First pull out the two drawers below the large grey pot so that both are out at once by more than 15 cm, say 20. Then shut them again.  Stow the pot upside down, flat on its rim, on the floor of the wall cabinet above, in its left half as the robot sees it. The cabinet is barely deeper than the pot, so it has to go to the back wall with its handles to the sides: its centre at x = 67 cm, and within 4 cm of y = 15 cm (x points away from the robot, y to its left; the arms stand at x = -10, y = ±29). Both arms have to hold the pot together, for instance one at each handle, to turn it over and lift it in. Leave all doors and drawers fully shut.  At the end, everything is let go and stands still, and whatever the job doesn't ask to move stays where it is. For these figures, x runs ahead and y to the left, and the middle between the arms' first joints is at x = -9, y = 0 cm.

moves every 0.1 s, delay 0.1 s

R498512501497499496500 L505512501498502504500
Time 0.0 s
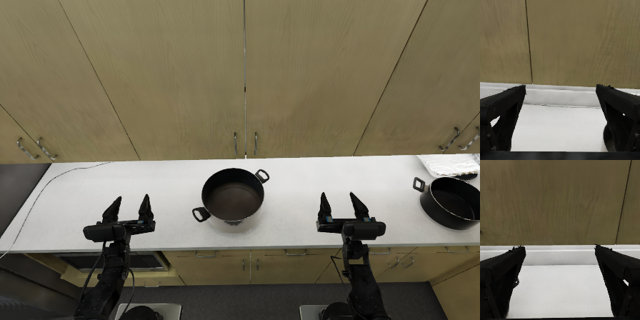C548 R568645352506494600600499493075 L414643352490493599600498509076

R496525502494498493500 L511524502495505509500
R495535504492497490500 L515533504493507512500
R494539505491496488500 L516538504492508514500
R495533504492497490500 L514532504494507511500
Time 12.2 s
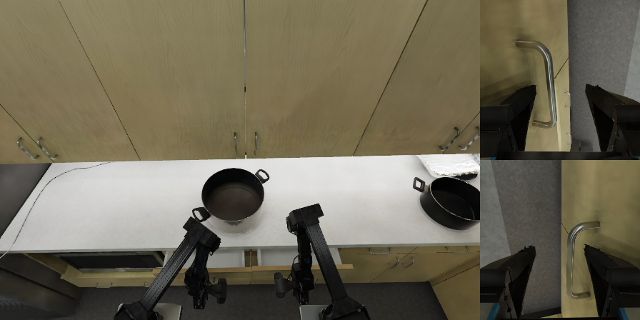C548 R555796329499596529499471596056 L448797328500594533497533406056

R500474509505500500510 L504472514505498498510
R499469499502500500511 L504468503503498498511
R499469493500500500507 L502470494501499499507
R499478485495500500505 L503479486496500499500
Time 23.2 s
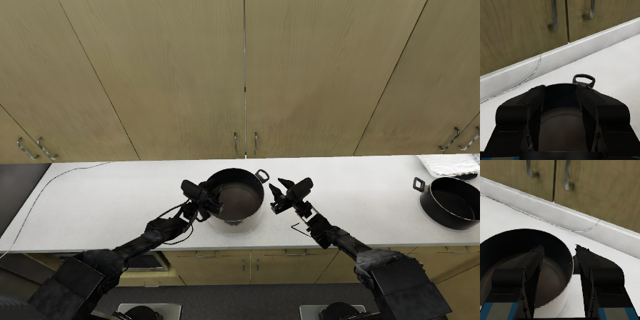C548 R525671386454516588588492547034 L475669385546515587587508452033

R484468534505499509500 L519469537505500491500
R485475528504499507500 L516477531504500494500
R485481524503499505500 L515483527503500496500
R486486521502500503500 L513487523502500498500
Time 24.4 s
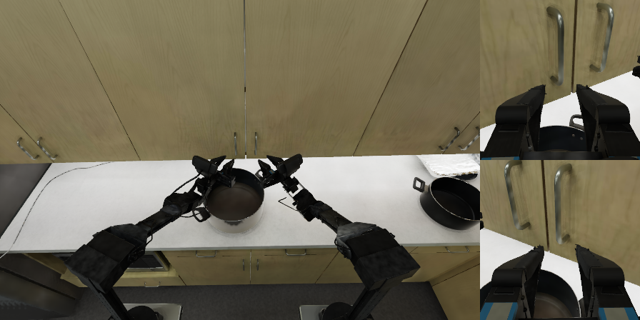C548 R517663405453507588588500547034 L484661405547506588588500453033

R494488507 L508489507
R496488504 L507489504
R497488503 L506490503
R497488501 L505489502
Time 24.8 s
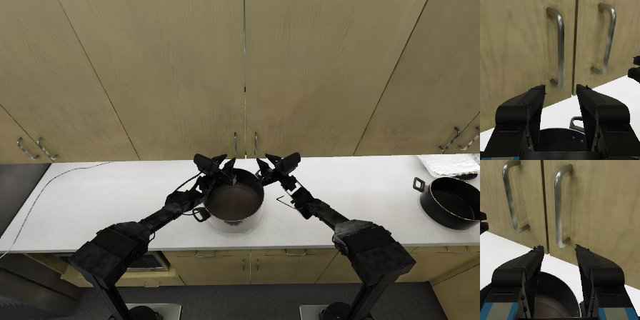C548 R516663407453507588588500547034 L485661407547506588588500453033

R497488501 L505488501
R497488501 L505489501
R497487501 L505489501
R497487501 L505489501
R497488500 L505489501
R497487501 L505489501
R497487501 L504491501
R497488500 L502495500
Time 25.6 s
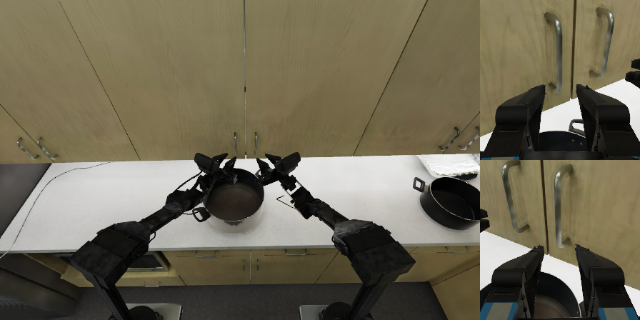C548 R516663407453507588588500547034 L486660407548505588588500452033

R498488501 L501495500
R497487500 L500496500
R497488500 L501497500
R497487500 L500496500
R497487501 L501496500
R497489500 L500497500
R497489501 L500496500
R497488500 L500497500
R497487501 L500498500
R497488500 L500497500
R497487500 L500497500
R497488500 L500497500
R493486507 L503497507
R489485514 L506498514
R485482520 L509499519
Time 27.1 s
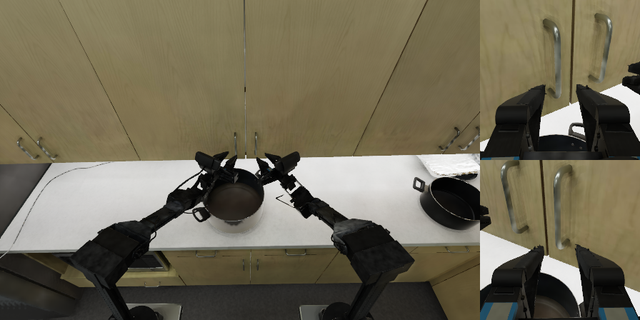C548 R515663409453507588588500547034 L487659409548504588588501452033

R482482523 L509500523
R485482520 L508499520
R487483516 L507499517
R491484509502500501466 L503498510500500500467
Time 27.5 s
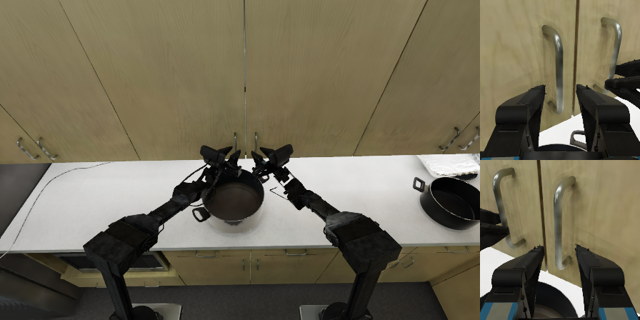C548 R510662416453508588588499547034 L490659415548504588588501452033

R494484504502499501466 L501498505500500499467
R497484502502499502480 L499498502500500499481
R498484501503500502494 L499499501500500500493
R498484501503500502494 L499499502500499500493
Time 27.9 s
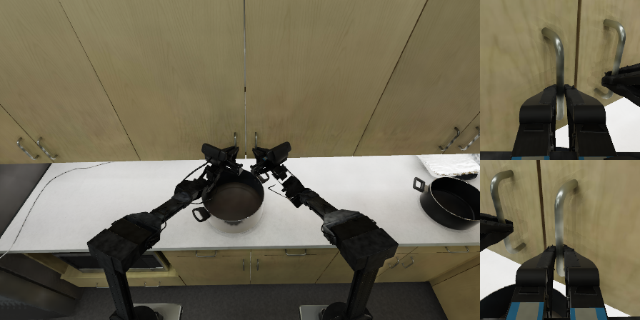C548 R509662417452508588588500548007 L491659417548504587587501452007

R497485501503500501494 L499499501500500500493
R499485492501499501494 L499499491499501501493
R501486482500498500494 L496500481497501502493
R502486469498497498494 L495500467495503503493
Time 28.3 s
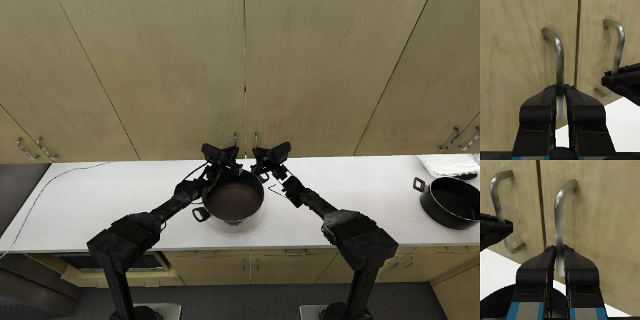C548 R509662416452509587588500548007 L491659416549505587587501451007

R504488462497496497494 L492499459494503504493
R504488466497497497494 L492500464495503503493
R507489466497497497494 L491500464495503503493
R508490464497497497494 L489501461494503504493
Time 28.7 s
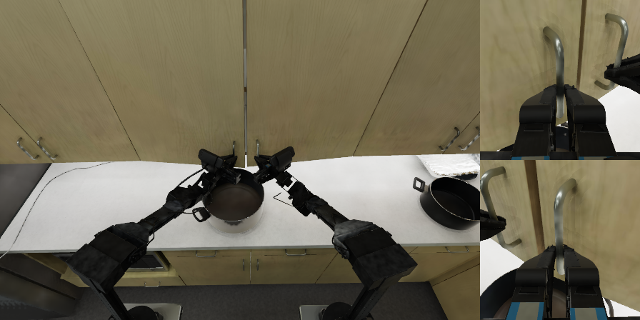C548 R511662406449516584586500552007 L490659404552512585585501448007

R509490460497496496494 L487500458493504504493
R507489473498498498494 L491500472496502503493
R508491474498498497494 L489500472496502503493
R510492470497497497494 L487500466495503503493
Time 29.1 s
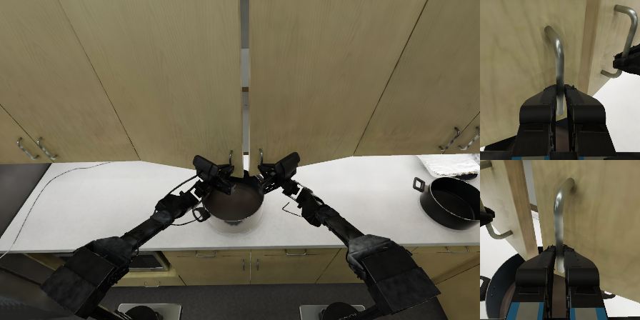C548 R513662395446523581584500555007 L487659393555520581583501444007

R513493463497496496494 L484501459494504504493
R509493474498497497494 L488500472496502503493
R510493474498497497494 L487501473496502504493
R513494471498497497494 L484501468495503504493
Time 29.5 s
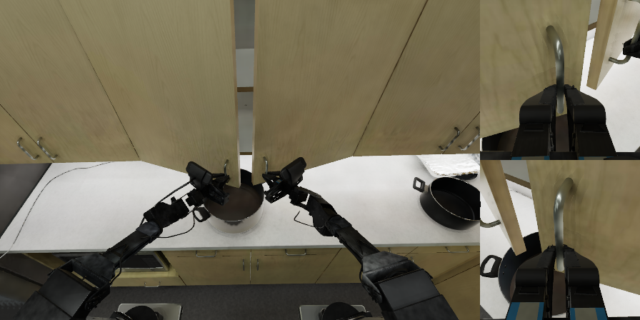C548 R517662385444530577581500558007 L483659382557527578581501441007

R516494464497496496494 L480501462495504505493
R511494475498497497494 L486502474497503504493
R512495477498498497494 L484501475497502504493
R515496473497498496494 L481501471496502504493
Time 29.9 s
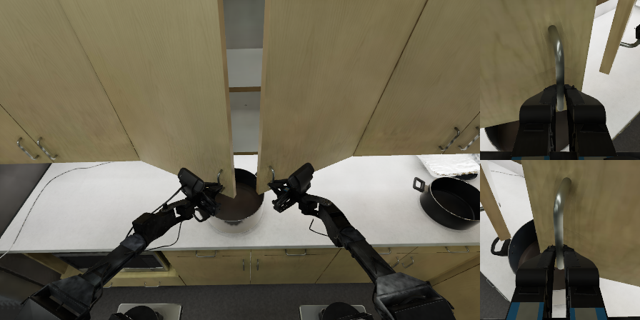C548 R522663375443537573579500562007 L478660371558534574578501438007

R519496467496497495494 L477501465495503505493
R514495477498498497494 L483502476496502503493
R514496478498498497494 L482501477496502503493
R518496476497498496494 L478502473495502504493
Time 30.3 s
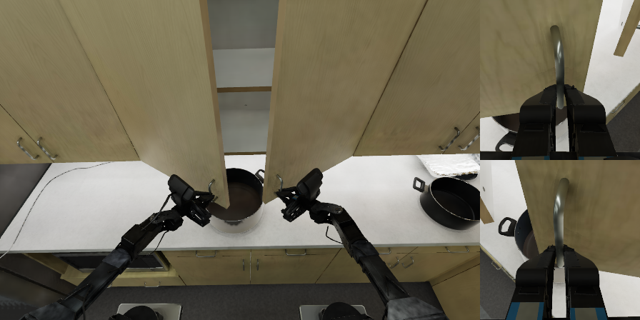C548 R527663366443543570577500564007 L471660362558541570577501436007

R521496471496498496494 L474501468495502505493
R523496470496498495494 L472502469494502505493
R524497471496498495494 L471502470494502505493
R521496475497498496494 L474502474495502504493
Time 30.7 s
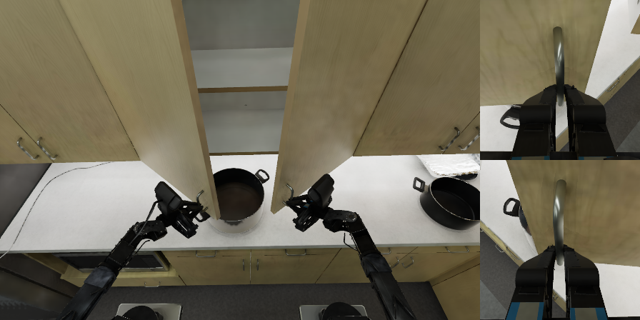C548 R535663356443551565575499566007 L462660351558549566575502433007

R522496476497499497494 L473502475496501504493
R524496476497499497494 L471501475496501503493
R516496483 L480501483497501502493
R514495485 L481501486498500501493
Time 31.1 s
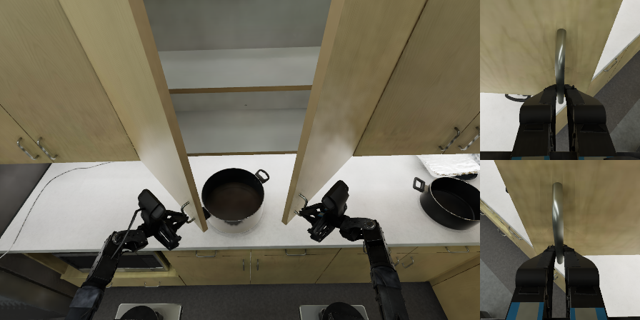C548 R544663348445557561574499567007 L452660342556555562574502432008

R516495485500501500494 L480502486
R518495484 L478501484499499500493
R517496485501502501494 L478501486
R516495487 L480501488500498499493
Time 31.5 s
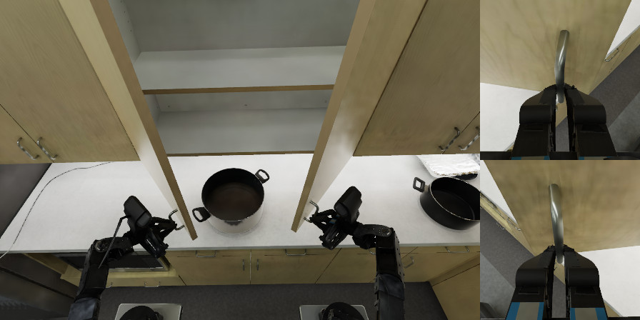C548 R551663342447559561575499566007 L444660337554557562574502433008

R514495488502502502494 L480501489
R514495489 L481501490500498498493
R514495490502501502494 L481501490500498497493
R514494490502501501494 L481501491500498497493
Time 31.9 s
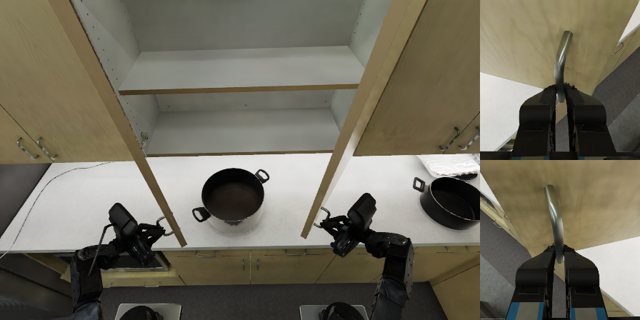C548 R558663338449558563577499563007 L436660332552557564576503435008

R514495490502501502494 L480500492501498497493
R515495490502501502494 L479501492500498497493
R516495490502501502494 L478501491500498497493
R518495490502501502494 L475501491500498497492
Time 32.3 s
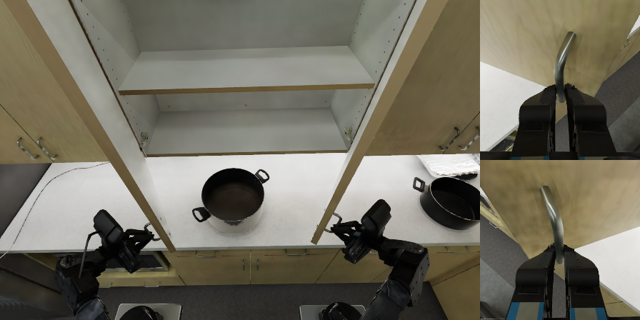C548 R565663334452558566580499560007 L429660329549557566578504438008

R521494489502501501494 L471501491500497497493
R526495488501502501494 L465501491500496497493
R530494487501503501494 L461501491500495497493
R532495487501503501494 L457501492500494497493
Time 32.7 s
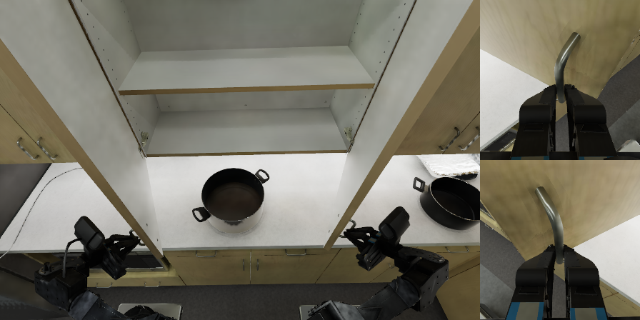C548 R574663330454557568583499556007 L419660325548556567580503441008

R533495488502504501494 L454501493501494498493
R523494492 L466501496501495498493
R524495493501502501494 L465501497501495499493
R528495493501501501494 L460501498502495499493
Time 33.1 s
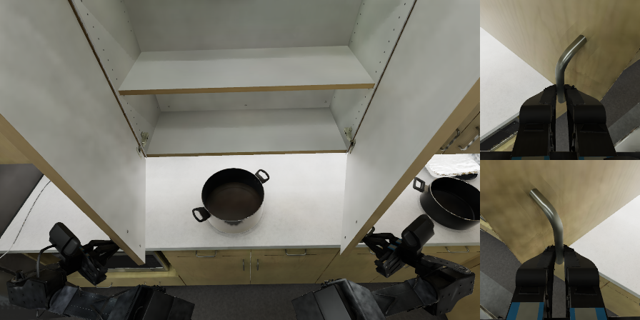C548 R585663326457556571585499552007 L407660322545556569583502444008

R526494494 L462500499502495499493
R530494494501503500494 L459501501502494499493
R533495495501503500494 L457500502503495499493
R531495495501504500494 L461500503503495498493
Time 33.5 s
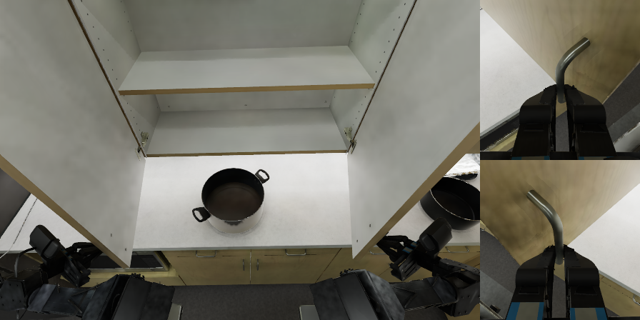C548 R594663324457555572586500551007 L396660321543557570584501446007

R532495496501504501494 L460501504503495499493
R531495497501503500494 L462501505503495499493
R529495498501503500494 L465501506503496499493
R525495499501503500494 L469500507503496499493
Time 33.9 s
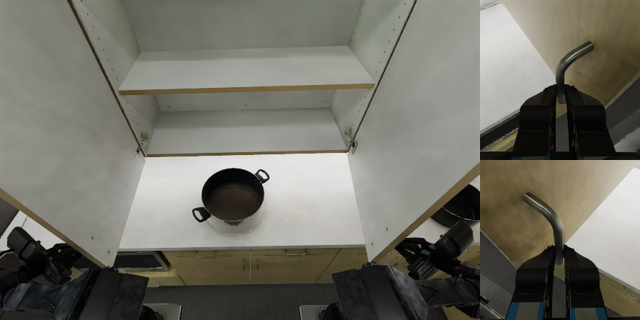C548 R604663323459555573587500549007 L384660321541556572587501450007

R521495500501503500494 L474500506503497499493
R518495500 L479501506503497499493
R515495500 L483501506502497499493
R513495500 L485501506502498499493
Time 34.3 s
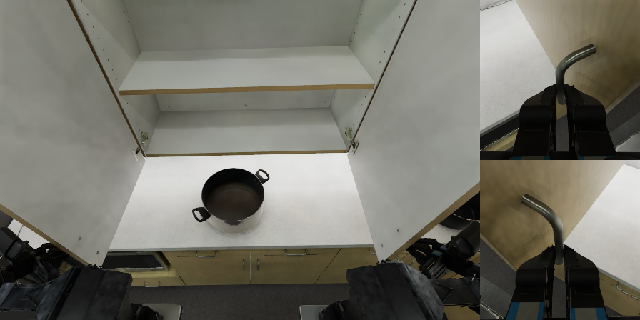C548 R611663323460555574588500548007 L376660322540556573588501452007

R510495500 L489501505502498499493
R509495500501502500516 L490501505502498499515
R509495501501502500516 L489501505502498499515
R510495501501503500512 L488501505502498499511
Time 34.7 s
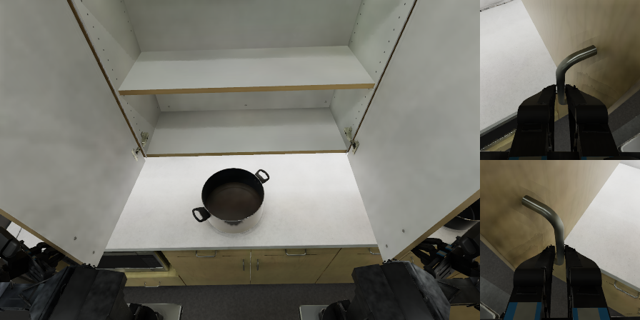C548 R613663323460554574588500547015 L373660322538556574588502453015

R508495501 L491501504
R505495502 L493501503
R503496502 L495500502
R502495501 L497500502
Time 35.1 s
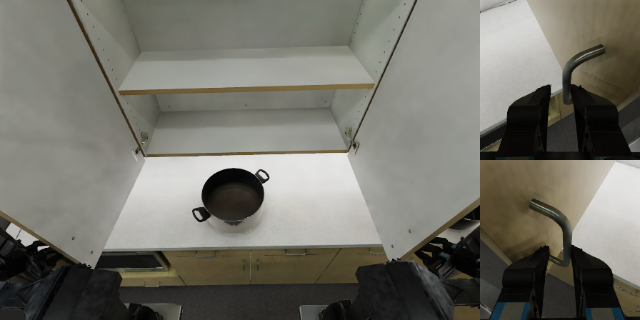C548 R616662323461554575589500546022 L371660323538555574588502453021

R502495502 L497500502
R502495502 L497500502
R502495502 L497500502
R501495502 L498500502
R502495502 L498501502
R502496502 L498501501
R502496502 L498501501
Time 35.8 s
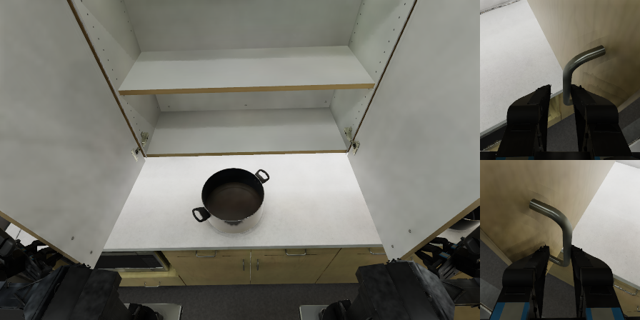C548 R616662323462554575589500546022 L370660323538555575588502453021

R501495502
R501495502
R501496502
R501496501 L498501501
R500496502
R501496501
R501496501
R501496501
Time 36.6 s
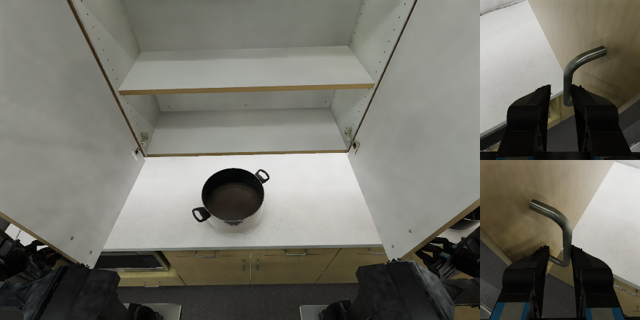C548 R616662323462554575589500545022 L370660324538554575589502454021

R506496495 L495501493
R511496489 L489501487
R513501479496504497500 L485503476496496502500
R512504472493507496500 L483505468492492504500
R502508464489510495500 L492508462489490506500
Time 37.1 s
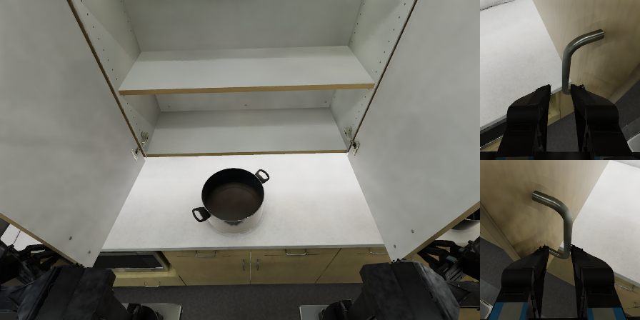C548 R619662319464556575590500543023 L367661319536556575590500456021

R494509462487511494500 L502509459487489507500
R489508472489508495500 L506509467489491506500
R483509474490508496500 L514511470490492504500
R478511472490509496500 L522512470490493503500
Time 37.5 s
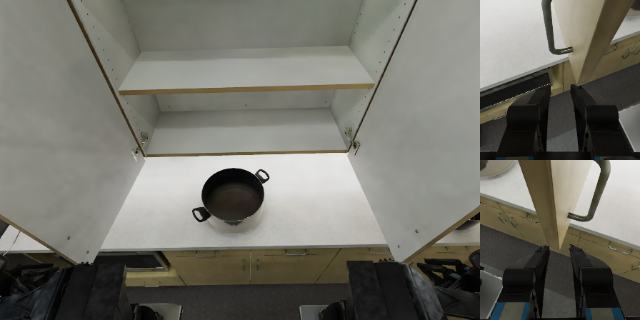C548 R617665307476567570594499533022 L366664307523567570594502467021

R475512469489509497500 L526512467490492503500
R483509479493506498500 L519509477493494502500
R477509486493505498500 L524510483493495501500
R469511488492505498500 L533511485491496501500
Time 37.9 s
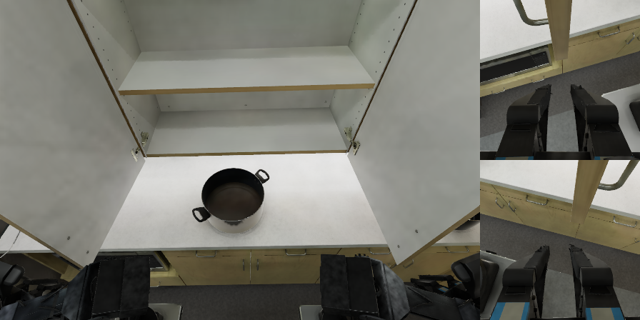C548 R610668299485575564597499525022 L373667299515575564597503475021

R463511486490506498500 L538512483490495502500
R476508490494504499500 L526509488493496501500
R475509498494501499500 L527509496493499500500
R468510504492498499500 L534511502491502500500
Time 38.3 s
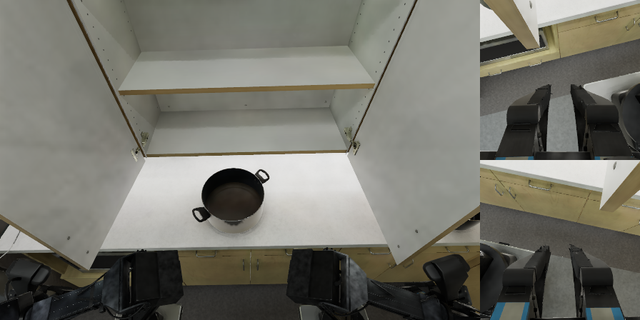C548 R600670295491582557598497520022 L384669295509582557598504479021

R461511506490497499500 L541512505490504500500
R471509505493497500500 L530509504493504500500
R473507510496495501500 L529508509496504498500
R470507516498495503500 L532508514497504497500
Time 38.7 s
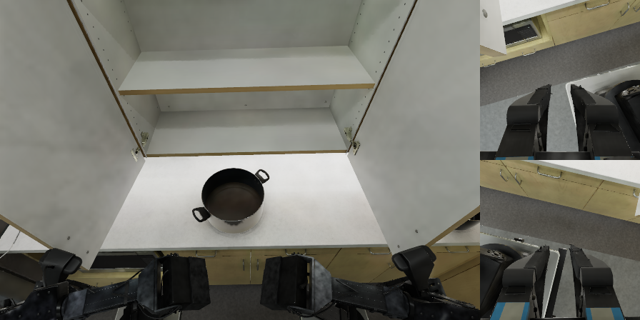C548 R589673297492587549597497522022 L395672297508587549597505476021

R465507520499493503500 L538508519498507496500
R475506515500494502500 L527507514499506497500
R478505519504495504500 L525506517503505495500
R476504525507496506500 L525506523506503493500
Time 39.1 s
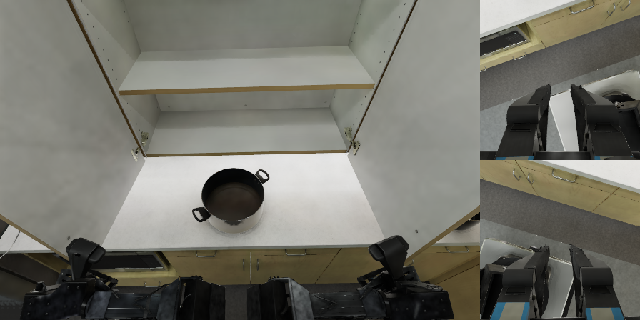C548 R578674302487588546596499529022 L406673302513587547595502470021

R472504530509495507500 L529505528508505492500
R472507532510496509505 L530508530509504491506
R473510533510498510505 L528511531510502490506
R479509527509500509500 L521510526508500491500
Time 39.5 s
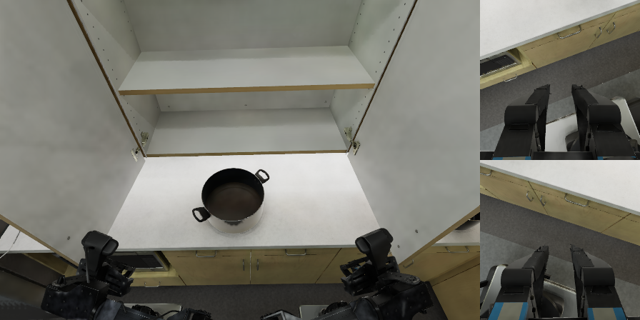C548 R569676312478581554595504532025 L415675312521581555594498467025

R480511528509501509506 L521512526508499490505
R480512530509503510506 L523514528508498489505
R482511526508501508500 L520512523507499491500
R481511526508501508505 L520513524507499491505
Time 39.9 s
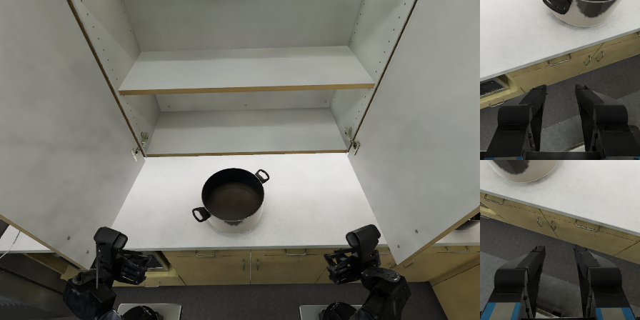C548 R562680321471573562594510532031 L423678321529571564594491467031

R481512530509503510505 L520514527507497490505
R482511525507502509500 L518513523506498491500
R481512526507503510506 L520514523506498490506
R481514529507504511505 L519516527507496489505
